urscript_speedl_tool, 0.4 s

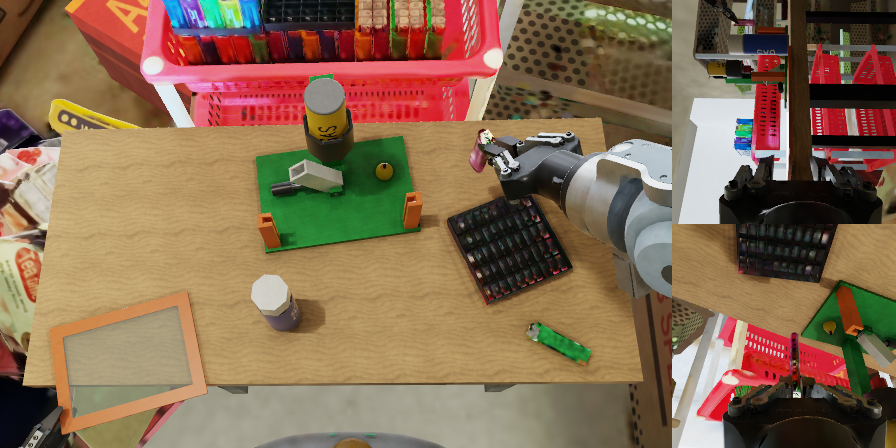R 145 669 334, -36 71 61, -87 -1 -50, 9. L -387 845 48, 49 0 87, 0 100 0, 40. Camera 1364, -4 94 34, 100 4 0

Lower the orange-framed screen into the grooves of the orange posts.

speedl(in_tool([0.000, 0.000, 0.000, 0.00, 0.00, 0.00]), a=5) # right
rq_move(255) # right
speedl(in_tool([0.002, 0.000, 0.019, 0.00, 0.00, 0.00]), a=5) # left
rq_move(157) # left
